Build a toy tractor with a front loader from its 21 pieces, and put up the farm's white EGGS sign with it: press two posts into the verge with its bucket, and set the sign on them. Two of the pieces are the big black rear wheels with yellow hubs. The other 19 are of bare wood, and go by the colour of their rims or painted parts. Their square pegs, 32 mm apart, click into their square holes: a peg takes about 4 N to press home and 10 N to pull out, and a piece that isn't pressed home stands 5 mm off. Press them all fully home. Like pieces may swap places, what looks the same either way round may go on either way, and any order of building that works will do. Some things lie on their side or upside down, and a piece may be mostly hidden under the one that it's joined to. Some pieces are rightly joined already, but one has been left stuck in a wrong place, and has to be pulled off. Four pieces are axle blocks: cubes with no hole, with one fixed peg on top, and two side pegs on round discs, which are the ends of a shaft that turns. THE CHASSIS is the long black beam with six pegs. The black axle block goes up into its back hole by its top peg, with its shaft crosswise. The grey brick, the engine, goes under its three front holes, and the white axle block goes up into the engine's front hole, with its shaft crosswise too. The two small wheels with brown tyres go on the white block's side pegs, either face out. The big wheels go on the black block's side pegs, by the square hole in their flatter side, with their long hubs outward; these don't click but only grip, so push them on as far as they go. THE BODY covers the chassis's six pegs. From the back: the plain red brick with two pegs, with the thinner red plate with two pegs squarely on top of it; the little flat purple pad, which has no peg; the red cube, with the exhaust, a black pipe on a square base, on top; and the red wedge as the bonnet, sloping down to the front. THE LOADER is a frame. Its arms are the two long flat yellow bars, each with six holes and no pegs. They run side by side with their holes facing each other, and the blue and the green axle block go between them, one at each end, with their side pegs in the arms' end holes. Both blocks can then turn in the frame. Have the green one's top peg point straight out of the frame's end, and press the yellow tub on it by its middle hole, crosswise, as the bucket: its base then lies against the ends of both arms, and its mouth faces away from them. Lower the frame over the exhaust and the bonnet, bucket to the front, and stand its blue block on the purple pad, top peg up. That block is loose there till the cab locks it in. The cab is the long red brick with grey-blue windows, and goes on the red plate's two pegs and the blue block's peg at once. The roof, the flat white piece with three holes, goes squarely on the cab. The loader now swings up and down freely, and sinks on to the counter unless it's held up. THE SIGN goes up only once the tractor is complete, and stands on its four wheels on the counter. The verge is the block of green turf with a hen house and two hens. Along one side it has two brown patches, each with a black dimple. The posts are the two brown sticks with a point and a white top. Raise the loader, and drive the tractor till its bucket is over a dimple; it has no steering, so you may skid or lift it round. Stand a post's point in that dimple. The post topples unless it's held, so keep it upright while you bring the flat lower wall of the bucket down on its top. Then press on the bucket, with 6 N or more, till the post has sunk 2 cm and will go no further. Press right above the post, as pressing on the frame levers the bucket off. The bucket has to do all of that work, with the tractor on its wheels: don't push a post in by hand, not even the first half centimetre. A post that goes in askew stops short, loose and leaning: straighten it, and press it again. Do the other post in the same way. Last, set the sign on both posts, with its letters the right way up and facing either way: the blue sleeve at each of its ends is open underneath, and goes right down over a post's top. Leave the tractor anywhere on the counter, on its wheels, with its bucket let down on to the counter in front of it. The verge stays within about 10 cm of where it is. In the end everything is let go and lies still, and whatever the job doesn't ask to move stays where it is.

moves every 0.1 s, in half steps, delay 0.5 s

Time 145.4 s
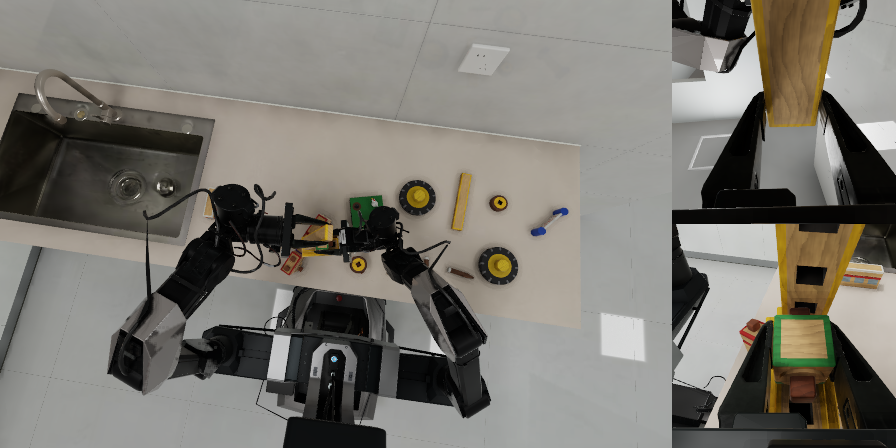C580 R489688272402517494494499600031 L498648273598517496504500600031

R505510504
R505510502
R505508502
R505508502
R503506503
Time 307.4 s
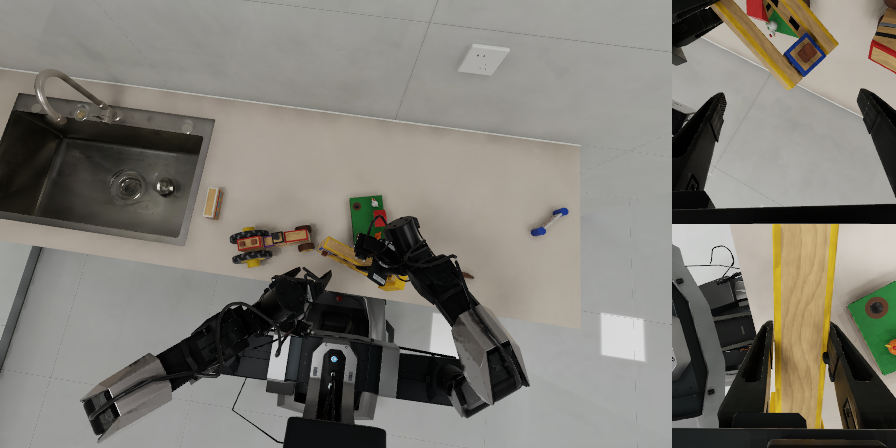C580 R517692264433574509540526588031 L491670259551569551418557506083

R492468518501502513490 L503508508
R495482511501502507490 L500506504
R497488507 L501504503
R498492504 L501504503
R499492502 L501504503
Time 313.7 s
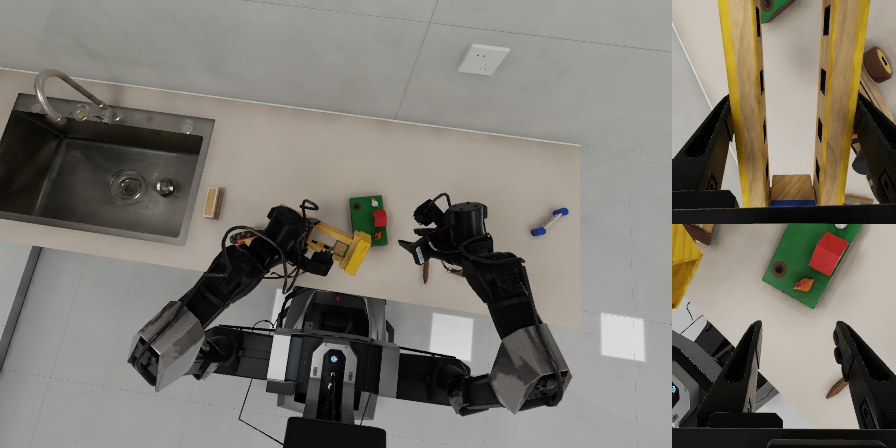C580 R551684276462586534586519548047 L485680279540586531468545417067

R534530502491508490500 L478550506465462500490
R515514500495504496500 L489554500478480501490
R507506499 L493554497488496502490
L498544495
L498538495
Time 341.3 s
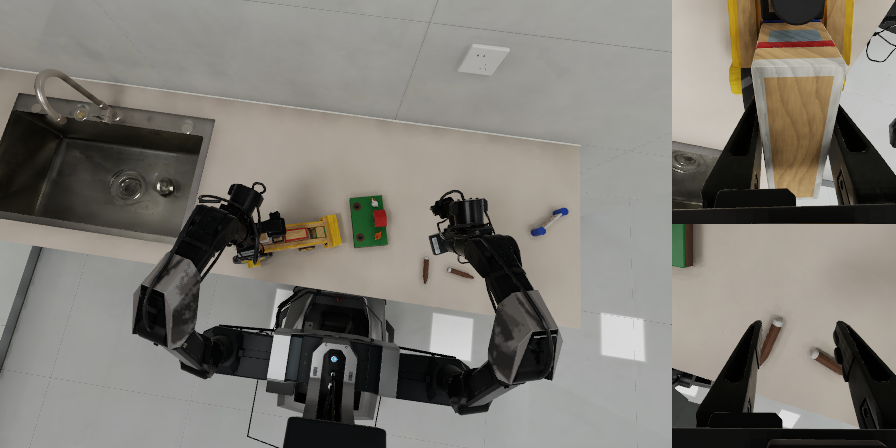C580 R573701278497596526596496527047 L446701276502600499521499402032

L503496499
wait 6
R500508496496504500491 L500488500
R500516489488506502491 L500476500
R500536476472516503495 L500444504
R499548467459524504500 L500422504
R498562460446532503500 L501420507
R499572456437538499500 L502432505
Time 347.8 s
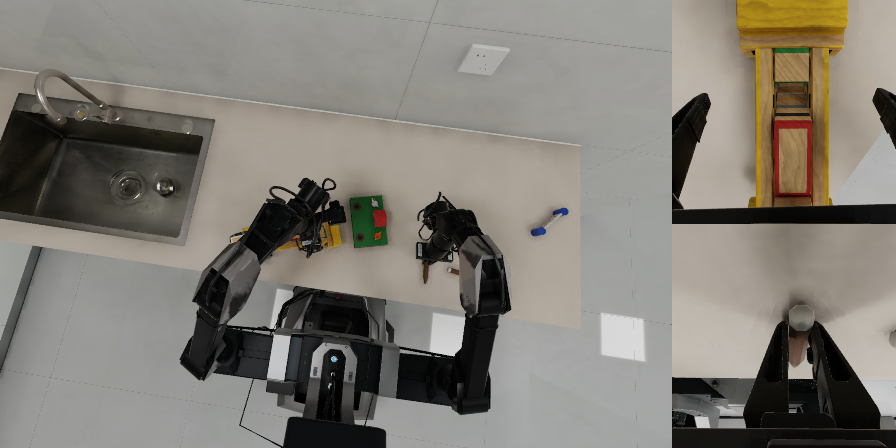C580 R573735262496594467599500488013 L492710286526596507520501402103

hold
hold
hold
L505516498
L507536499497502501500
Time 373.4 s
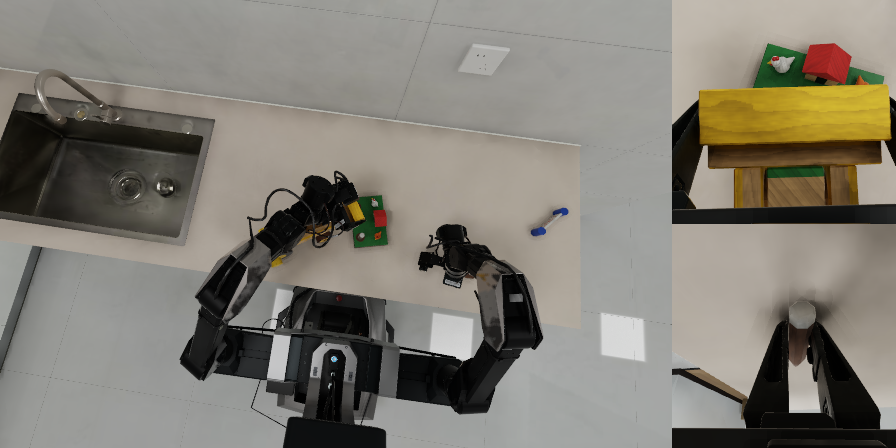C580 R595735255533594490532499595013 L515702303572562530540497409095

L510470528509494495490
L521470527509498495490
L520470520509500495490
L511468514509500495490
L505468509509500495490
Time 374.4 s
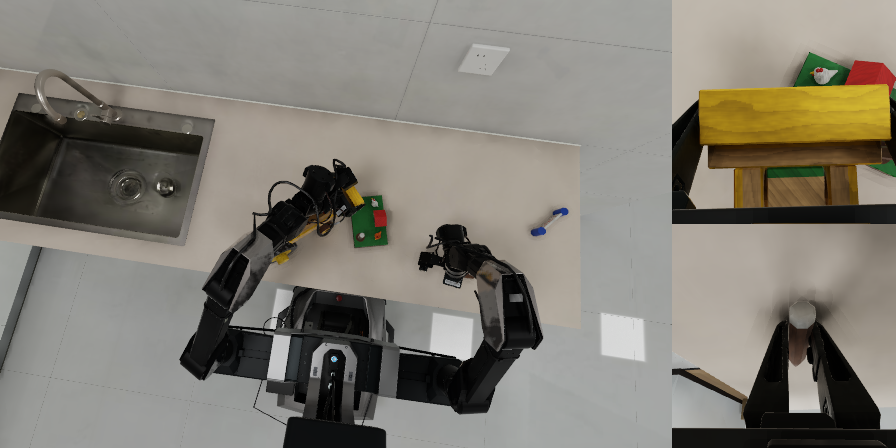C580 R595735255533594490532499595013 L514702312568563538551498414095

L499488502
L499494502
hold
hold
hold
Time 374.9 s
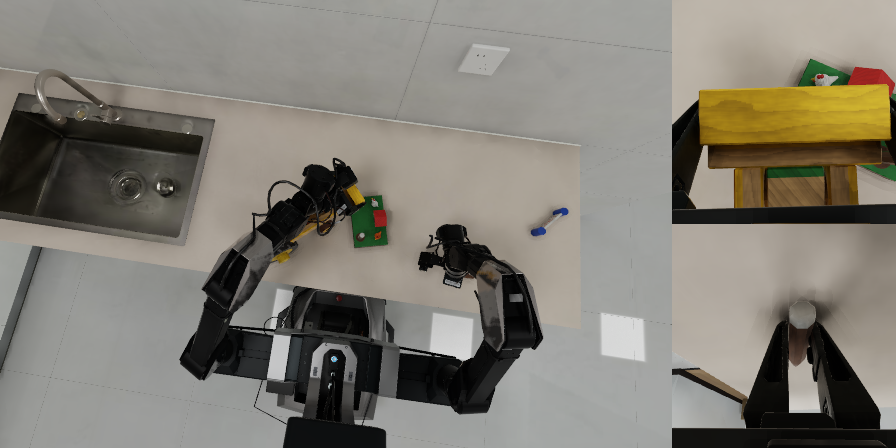C580 R595735255533594490532499595013 L515700313569560540551498414095

hold
R500486500
R500472500
R498436504504502506490
R496404509510504513490
R489380521520506530490
R477374532525506543490
R467380545529506554490
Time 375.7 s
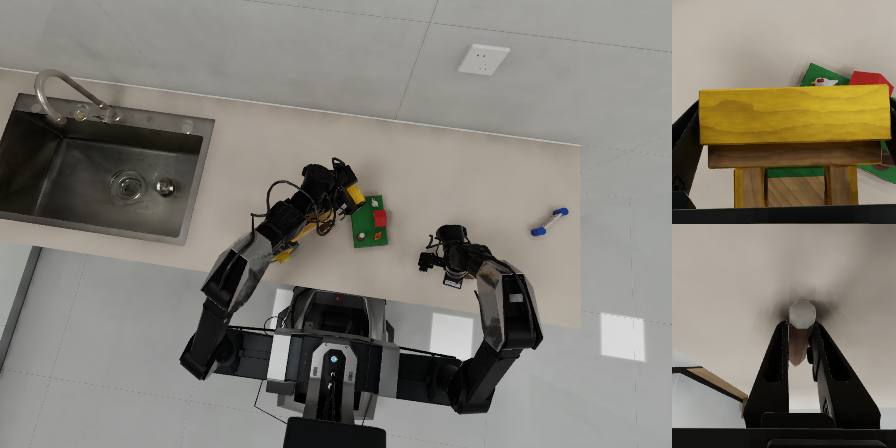C580 R595734254533594488532501595013 L515700313569560540551499414095

R458390551530506561490
R450410559528502565490
R444424563528500567490
R435442568525494568490
R430458570521490566490
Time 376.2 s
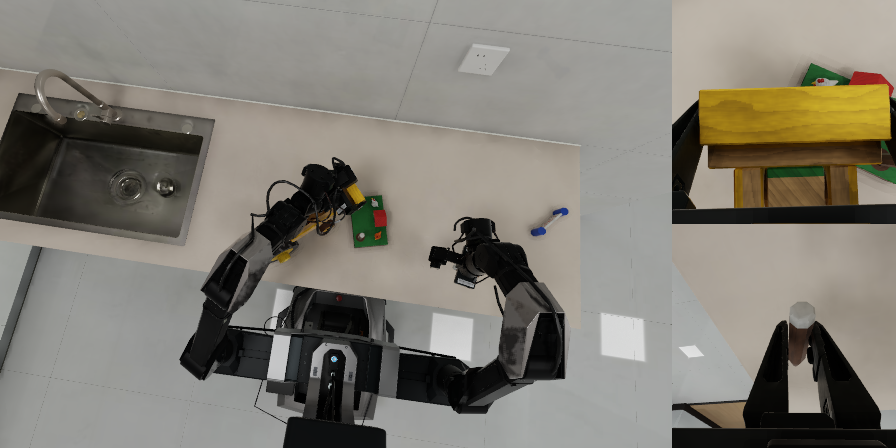C580 R589710258501600499536501593013 L515699313569560540551499414095

R425476572518484564490
R422488575517480562490
R415506579512478558490
R408518582512476553490
R399540582507478538490
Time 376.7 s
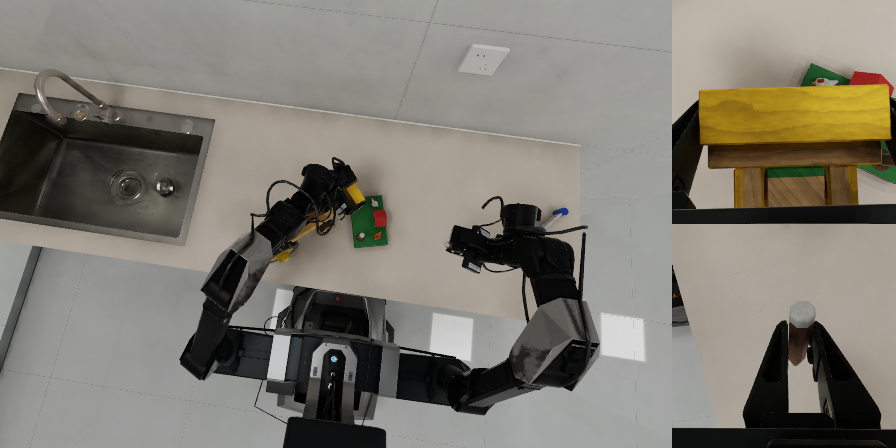C580 R572690273442579519532501595013 L515699313569560540551499414095

R394556583505484524490
R394574574503490512490
R395588566503494503490
R415592544
R435590528
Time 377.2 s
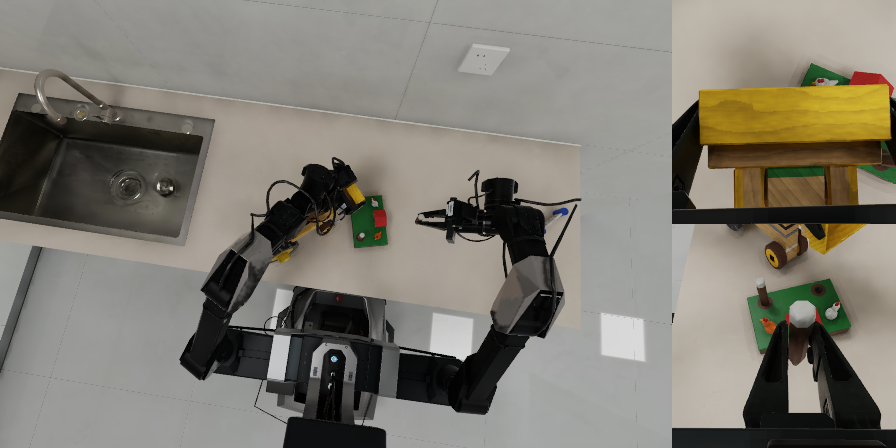C580 R551689292409540514515501599013 L515699313569560540551499414095

R462570512
R479550504
R491528500
R496512498
R498504499
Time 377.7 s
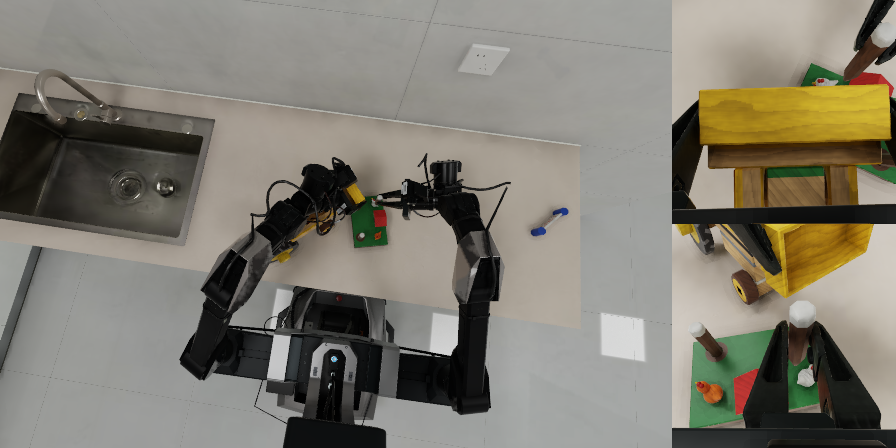C580 R529706306407534510511499599013 L515699313569560540551499414095

hold
hold
hold
R482502501
R467502501
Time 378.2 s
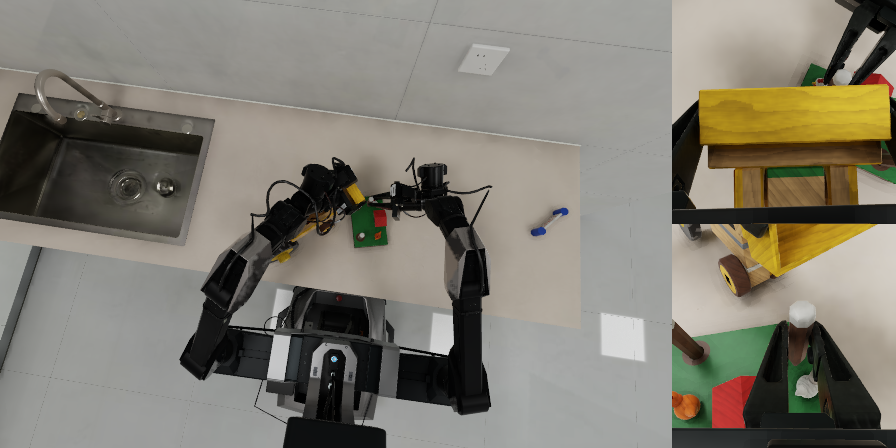C580 R527713307407535510511500599013 L515699313569560540551499414095

R457508499
R458512497
R472512499
R481512498
R492510499
R498508499
R500506500
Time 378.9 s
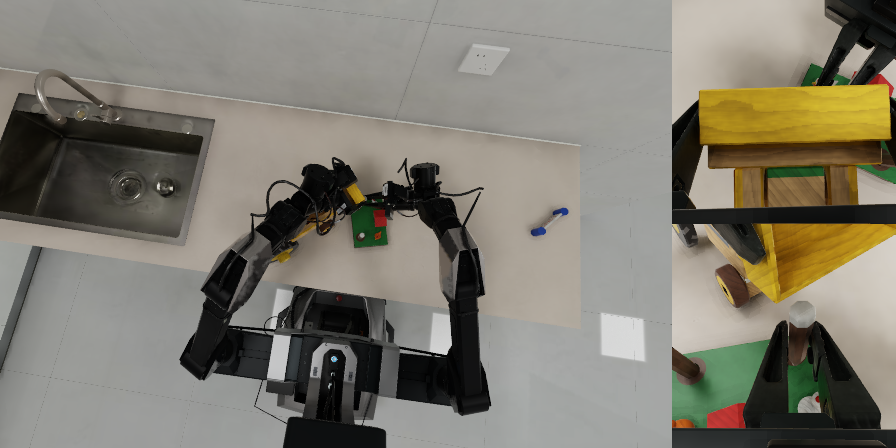C580 R521713307407535510511500599013 L515699313569560540551499414095

R500504500
hold
hold
hold
R500504500
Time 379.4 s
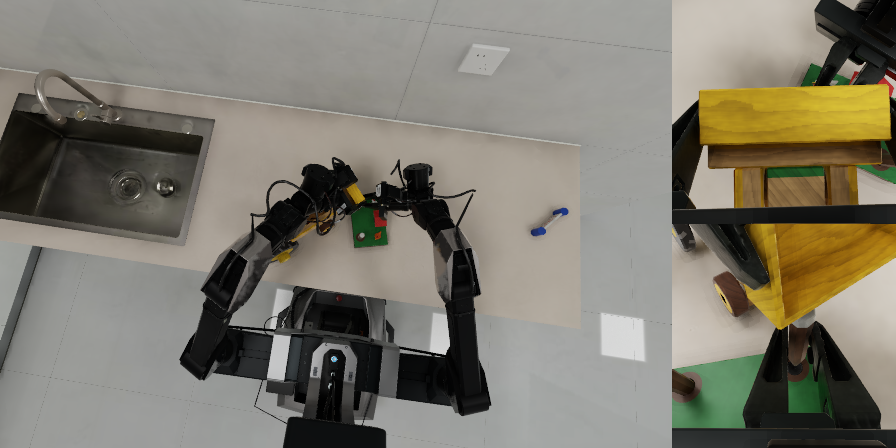C580 R518714307407535510511500599013 L515699313569560540551499414095

R502504501
R502506501
R500506500
R500508500
R502508501
R501508498
R501504498
hold
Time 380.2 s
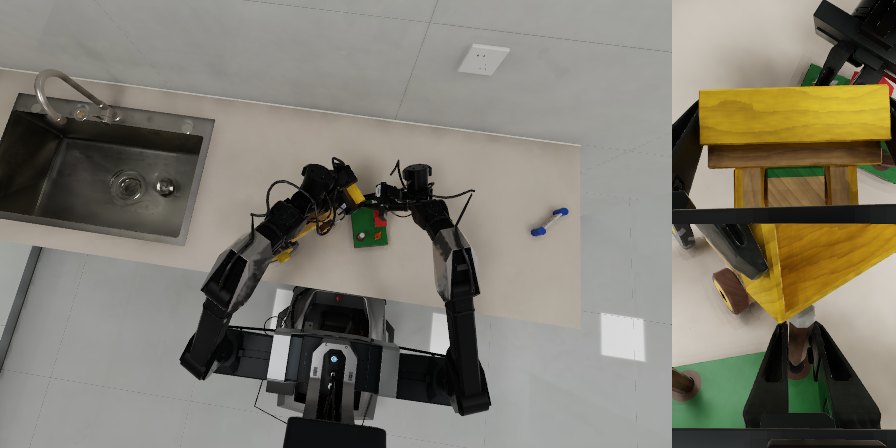C580 R518715307407535510511500599013 L515699313569560540551499414095

hold
hold
L500508500498500505490
L502516501496500509490
L504524500494500513490
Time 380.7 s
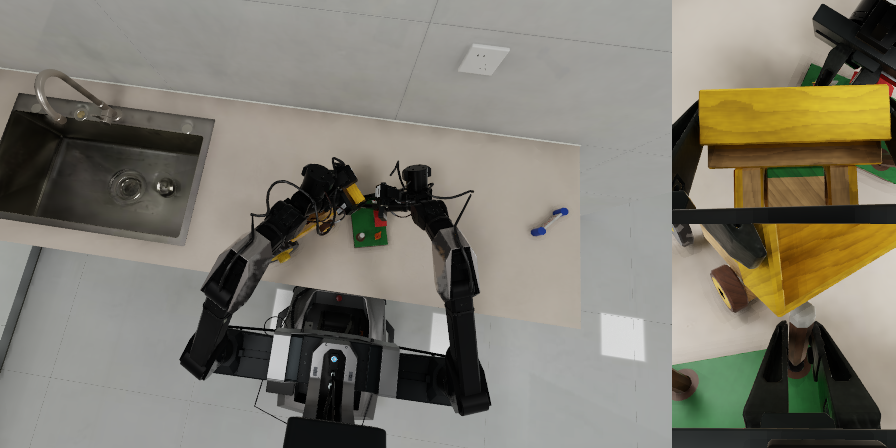C580 R518716307407535510511500599013 L515699313569560540551499414095

L504530500494500513490
L505528498495502511490
L505522498496502509490
L505516498497500507490
L505512498
L503512497
L503510497
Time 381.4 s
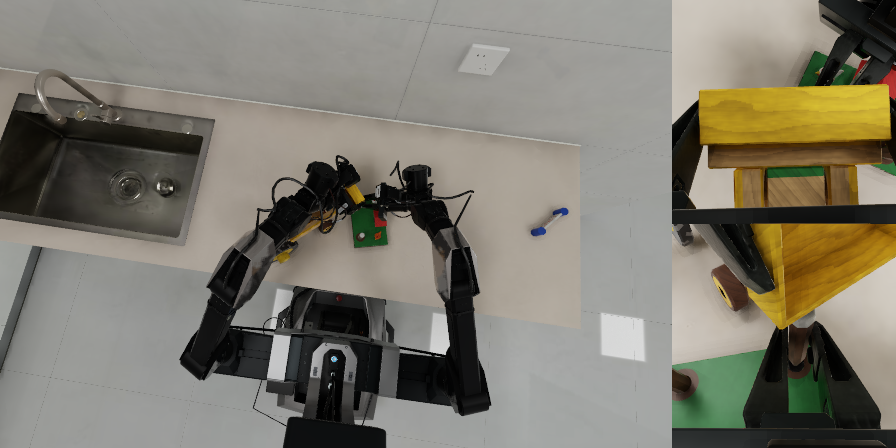C580 R518716307407535510511500599013 L515703313564567538551499414095

L503508497
L503508497
L503508497
L503506497
L503506497
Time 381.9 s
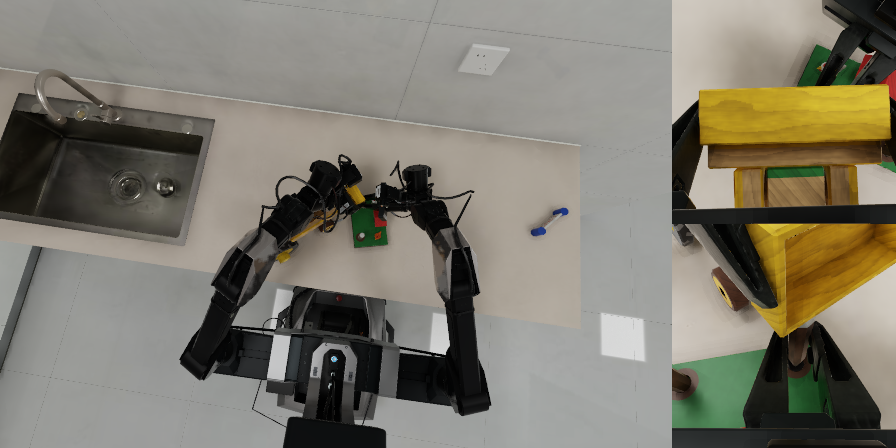C580 R518716307407535510511500599013 L515704313562569537552499414095

L501506498
L499506497
L498506499
hold
hold
hold
R500500500500500500520
R500500500500500500520
R500500500500500500515
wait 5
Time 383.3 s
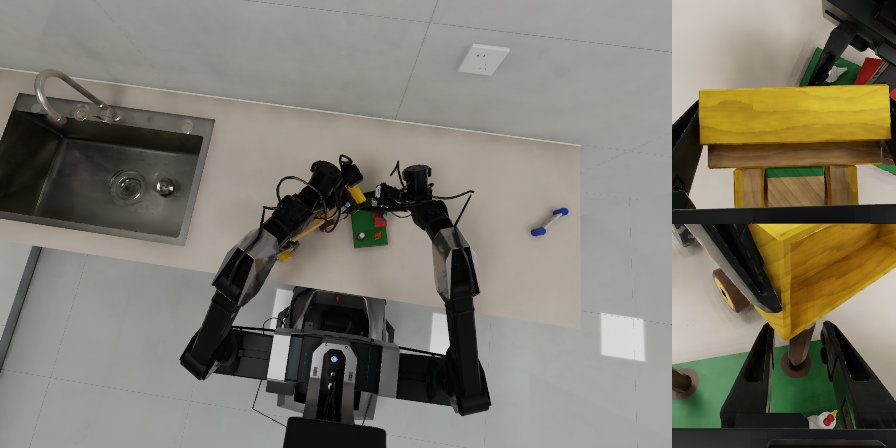C580 R518717307407535510511500599031 L516704314563568538551500414095

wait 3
R511500500 L498506499497500503490
R520500500 L497514497
R528500497 L498518499498498504490
R538498499 L496522498496498505490
R534500497 L495528496492498508490
R529496499 L497532497492500509490
R516496498 L496534498492500509490
R508496501 L496534498494500508490
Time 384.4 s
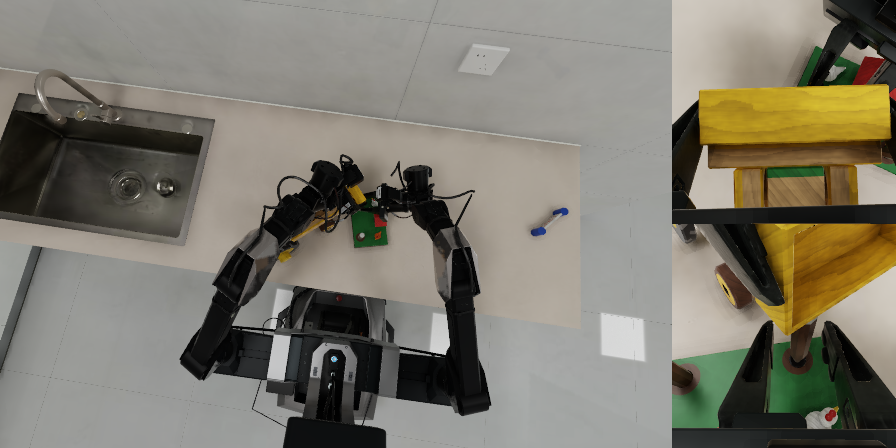C580 R520717307407535510510499600031 L516704314562568538551500414095

R502496501 L497532497494498508490
L497532497492498508490
L497532497492500508490
R502496501 L497534497492500508490
L493536495492500508490
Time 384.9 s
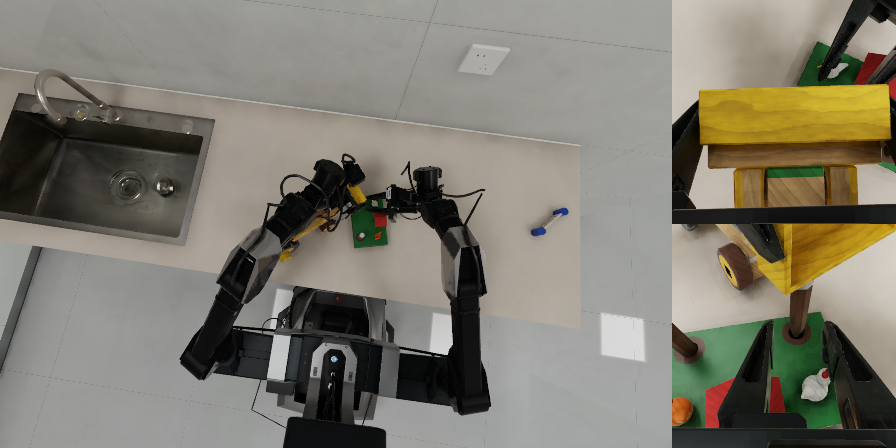C580 R526718306407535510511500599031 L516706314560572536551500414095

L492540494492498508490
L495540496492498508490
L499538497492498508490
L492534499492498508490
L487534501493498506490
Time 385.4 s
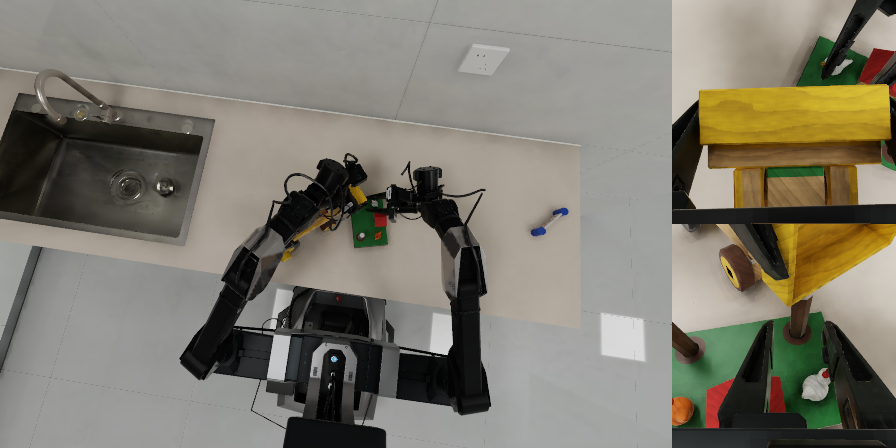C580 R526718306407535510510500599031 L516708314558574535551500414095

L483534495493498506490
L480534491493498506490
L481534488493498506490
L484534482492498508490
L491534485492498508490
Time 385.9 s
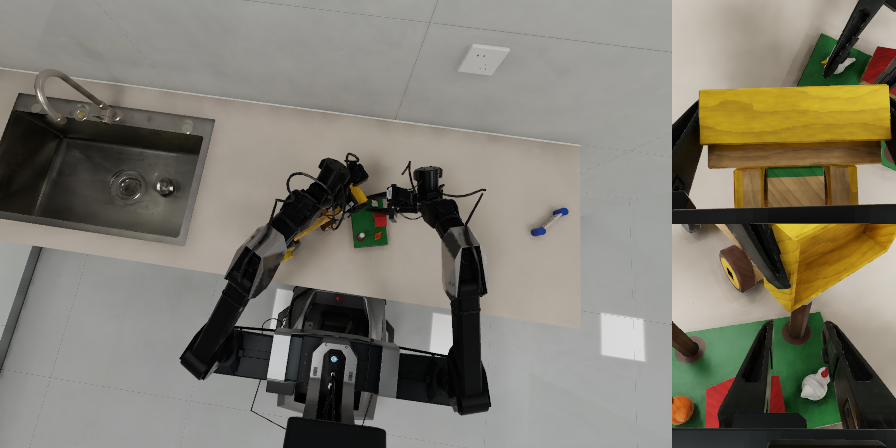C580 R526717306407535510511500599031 L516709314557575534552500414095

L498534488491498507490
L498534495491498507490
L497534501492498508490
L493538497492498508490
L485540494492498508490
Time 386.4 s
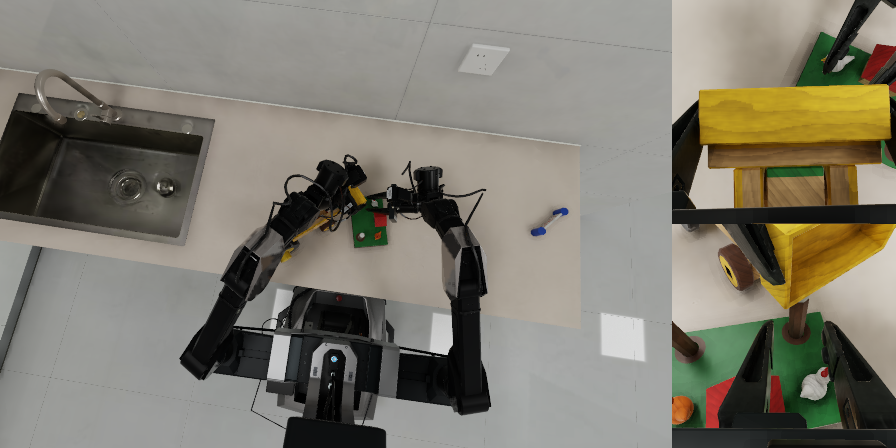C580 R526717306407535510511500599031 L516709314557574535552501414095

L486540492491498507490
L487540490491500507490
L491528492493500506490
L493516495495500502490
L497508497496500500490
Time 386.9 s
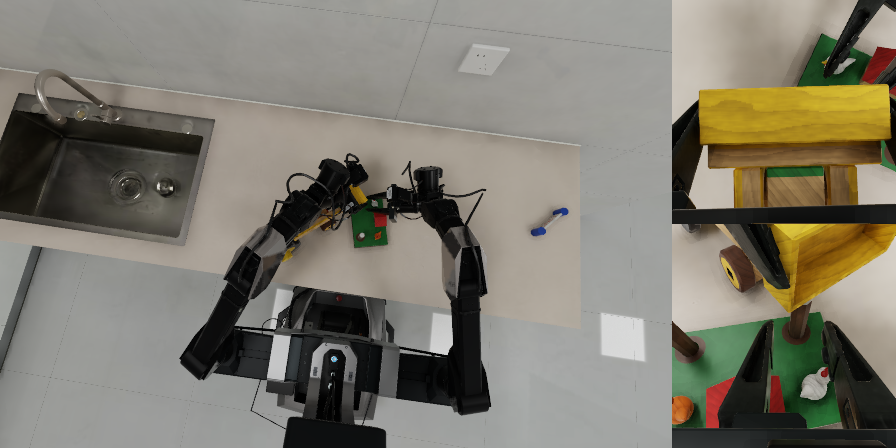C580 R526717306407535510511500599031 L516709314557574535552501414095

L497500497498500499490
hold
hold
hold
hold
R509488500
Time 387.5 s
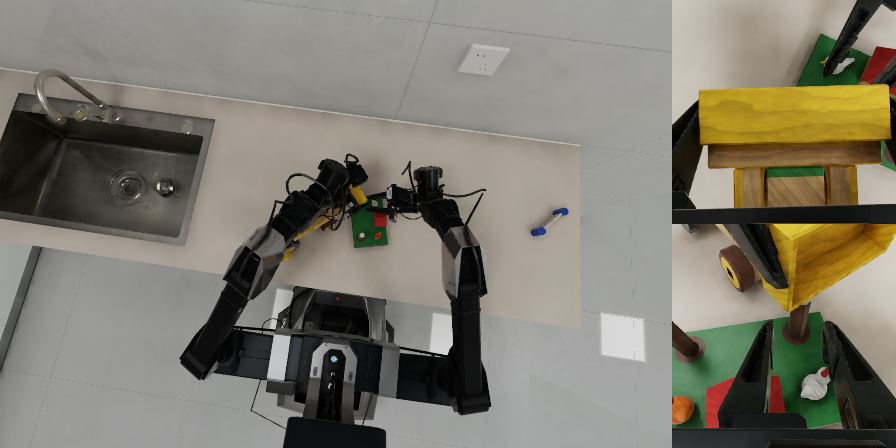C580 R526717306407535510511500599031 L516709314557574535552500414095

R518476499
R543458491498510484500
R564444484497520466500
R581438463494526449500
R590442448493530440500
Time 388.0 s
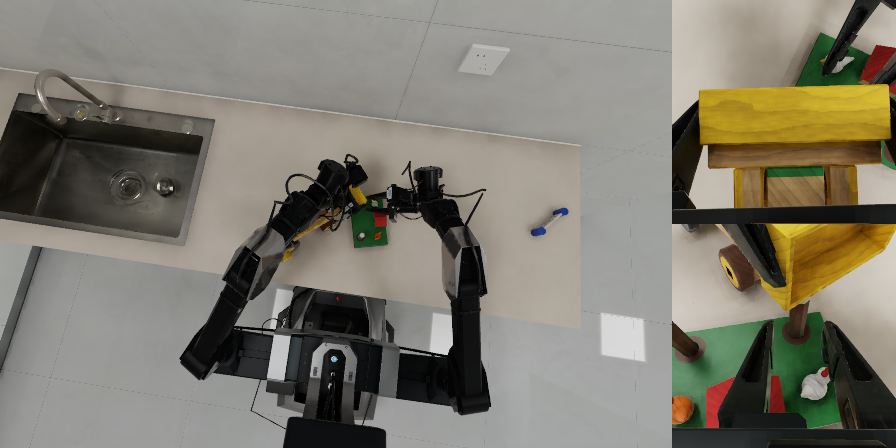C580 R526717306407536509510501599031 L516709314557574535552500414095

R592456433491530435500
R592462429491530435500
R589470425491528435500
R587474425491526435500
R573476432494518445500
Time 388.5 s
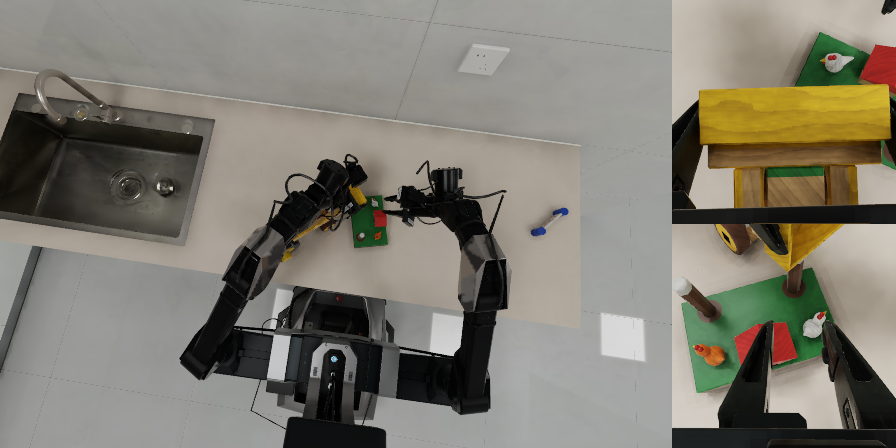C580 R543709300427565521527499596031 L516709314557574534552500414095

R561480441495514456500
R544488458496510470500
R526492470497504481500
R510496487499502493500
R501500494
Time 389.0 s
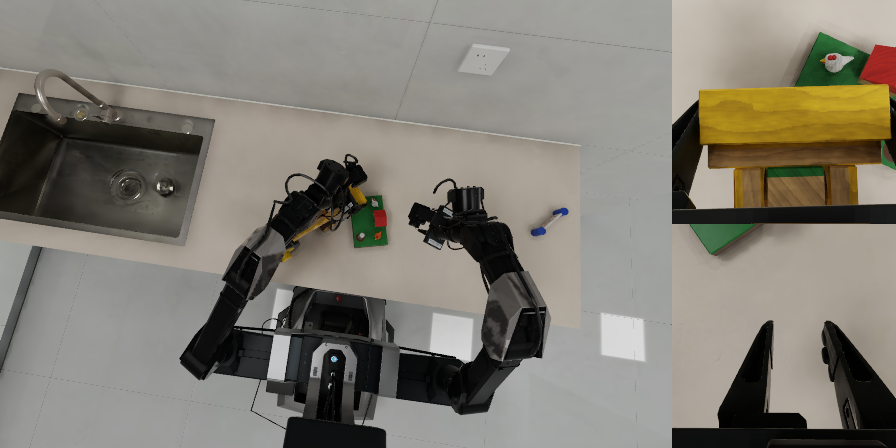C580 R566703284480594527546484588031 L516709314557574534552500414095

hold
hold
L502488501502500495490
L502474501507500488490
L500458500512500481490
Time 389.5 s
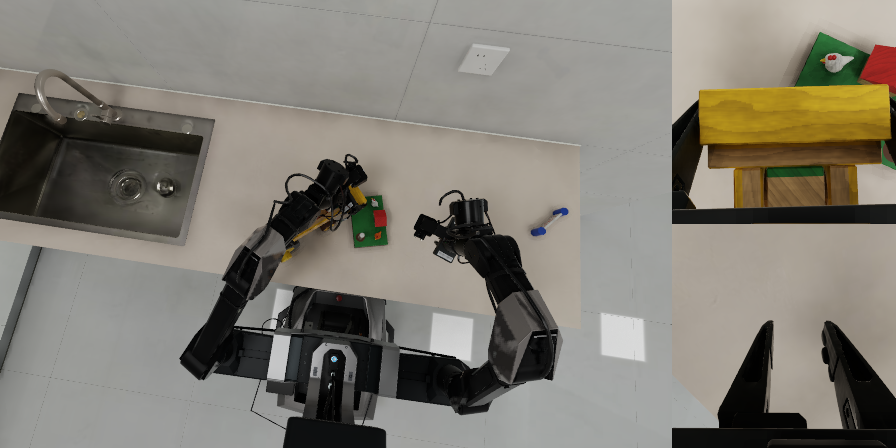C580 R573701278496596526547479585031 L516709314557574534552500414095

L500442500514500478490
L490450493512500483490
L479460489509500489490
L470474483504500495490
L467480481503500499490
L469480482503500499490
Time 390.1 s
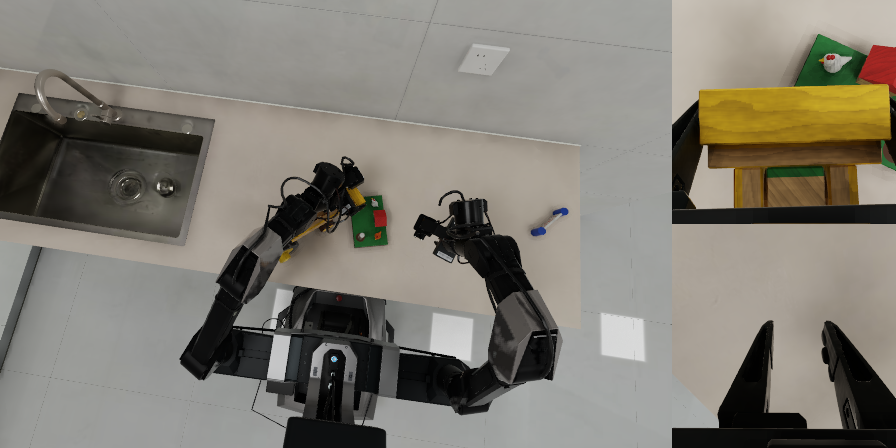C580 R573701278496596526547479585031 L515708313562569536551499414095

L470478483
L470480483503502497490
L472484484502502501490
L485498494499500508490
L499510502497500512490
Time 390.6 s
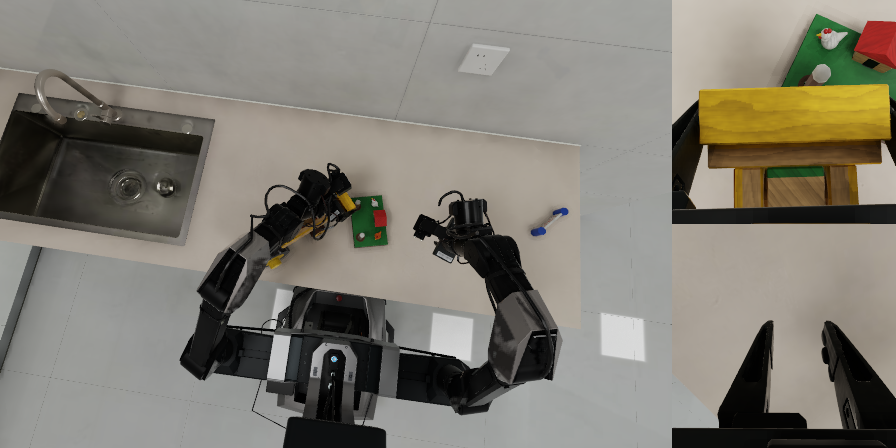C580 R573701278496596526547479585031 L507708308562570536552499415095

L508518508496500514490
L509524508494502515490
L511524505493502516490
L508524506495502515490
L508522506495502515490
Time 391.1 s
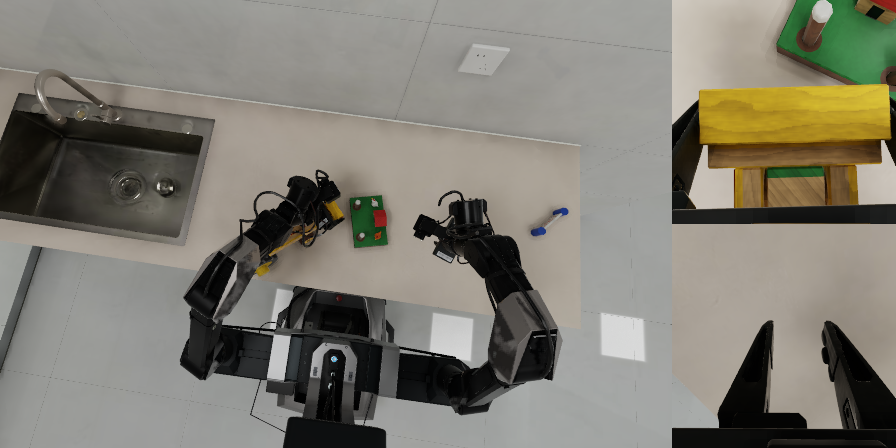C580 R573701278496596526547479585031 L499712303555577532552498415095

L507522505494502515490
L505522504494502515490
L503524503495502515490
L503516503497502512490
L507510505499502508490
